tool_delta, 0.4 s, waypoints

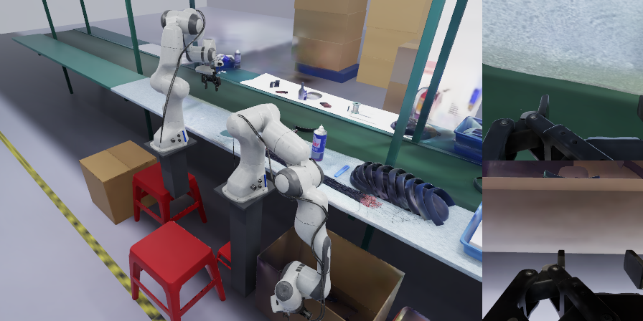R 268 1354 849, 32 89 33, 72 0 -69, 63. L -209 814 2177, 0 100 0, -85 0 53, 88. Camera 1675, 0 54 84, 100 0 0

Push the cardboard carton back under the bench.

R507499504501500500500 L500500500500500500500
